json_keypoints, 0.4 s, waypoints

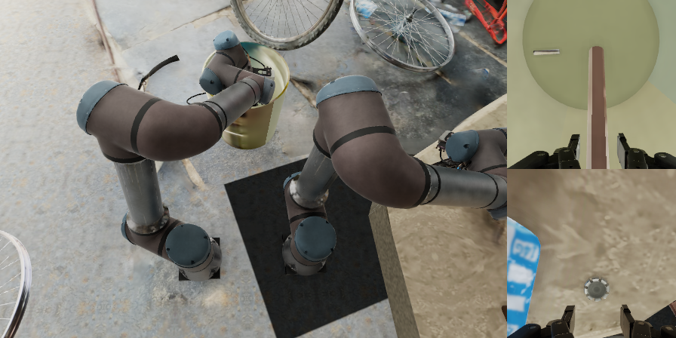R 225 -638 185, 24 5 -97, -22 98 0, 51. L 526 -63 156, -14 -40 -91, 87 -48 7, 43. Camera -186 14 1043, 45 -3 -89, -5 -100 1
{"right": {"points": [196.7, -644.5, 301.5, 233.2, -672.6, 185.1, 217.7, -603.5, 185.1]}, "left": {"points": [543.1, -15.9, 265.2, 553.1, -78.6, 158.6, 498.4, -48.2, 154.1]}}

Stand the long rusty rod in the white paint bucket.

{"right": {"points": [196.6, -644.4, 301.4, 233.1, -672.6, 185.0, 217.6, -603.4, 185.0]}, "left": {"points": [539.8, 45.6, 408.0, 566.9, -0.1, 295.1, 500.7, 16.7, 293.1]}}
